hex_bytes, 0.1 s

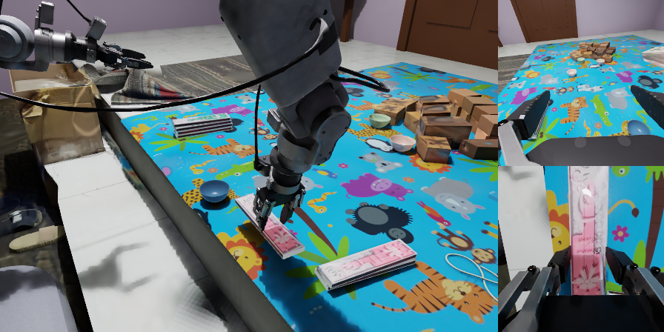R 47 462 570, -12 97 23, 89 1 46, 48. L -248 210 898, 88 28 39, 40 0 -92, 100. Camera 530, 0 49 87, 100 0 0

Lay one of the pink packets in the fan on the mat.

80F7E085580F8187BEF43800800800800800800000
